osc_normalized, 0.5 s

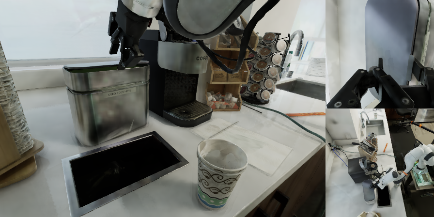R 740 315 245, 67 7 -74, -74 -9 -67, 52. Camera 277 486 319, 74 -53 -41, -57 -82 5

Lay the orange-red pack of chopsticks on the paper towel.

[-0.285, -0.031, 0.101, 0.000, 0.000, 0.000, -0.18]
